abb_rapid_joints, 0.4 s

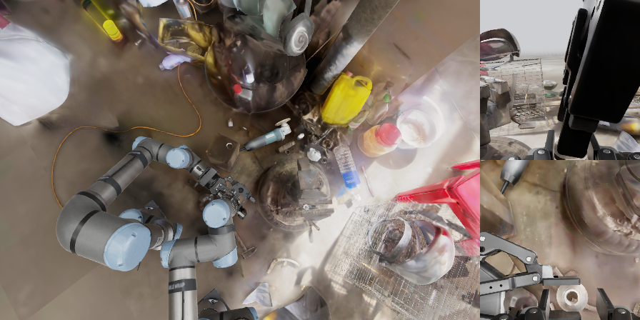R joints -30 -84 -112 -64 79 49, 393 60 327, 24 4 -97, 18 -98 1, 48. L joints -57 -91 -130 -126 24 168, 392 64 310, 18 -98 -9, -98 -18 -1, 32. Camera 366 -6 1352, 14 18 -97, 79 -62 0
T_ROB_R: MoveAbsJ [-29.6,-84.4,-112.4,-64.5,79.2,49.2], vmax, fine, tool0;
T_ROB_R: g_MoveTo 48.3;
T_ROB_L: MoveAbsJ [-56.8,-90.9,-130.2,-125.7,23.6,167.9], vmax, fine, tool0;
T_ROB_L: g_MoveTo 32.4;

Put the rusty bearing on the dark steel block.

T_ROB_R: MoveAbsJ [-33.1,-71.6,-119.9,-69.6,85.2,26.1], vmax, fine, tool0;
T_ROB_R: g_MoveTo 48.0;
T_ROB_L: MoveAbsJ [-45.4,-97.1,-124.6,-125.4,31.0,168.6], vmax, fine, tool0;
T_ROB_L: g_MoveTo 0.2;
